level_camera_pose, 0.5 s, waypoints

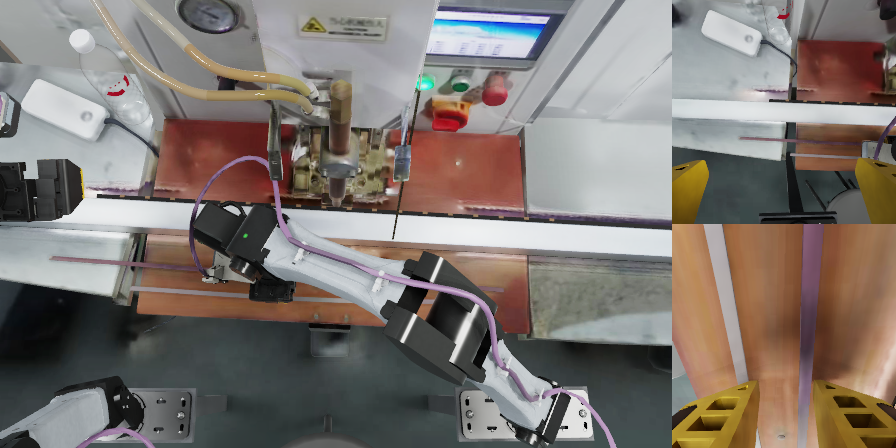R -87 868 175, 0 100 0, 6 0 100, 29. L -357 581 232, 1 89 46, 100 -1 0, 93. Camera 877, 1 95 30, 100 -1 0
R478717294500600500506500600029 L411645308501589546600499500093

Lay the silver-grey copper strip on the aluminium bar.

R479719296499600500506500600030
